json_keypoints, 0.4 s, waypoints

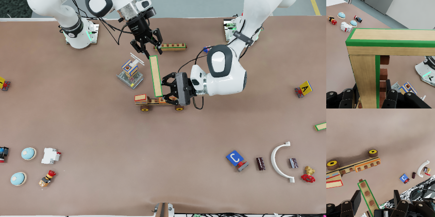R 333 -20 312, 47 45 -76, -2 86 50, 60. L 489 -2 267, -11 -89 -45, -87 -13 48, 44. Camera 861 37 1038, -35 -2 -94, -1 100 -2
{"right": {"points": [276.8, -74.0, 402.6, 334.2, -54.4, 291.6, 332.4, 14.8, 331.7]}, "left": {"points": [502.9, 104.9, 320.6, 461.8, -5.7, 282.0, 517.1, 2.6, 251.7]}}

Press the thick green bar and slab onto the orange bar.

{"right": {"points": [273.3, -76.9, 379.8, 337.4, -56.4, 272.8, 329.2, 12.8, 310.4]}, "left": {"points": [495.2, 105.7, 323.7, 469.7, 0.5, 270.6, 489.2, 4.2, 259.0]}}
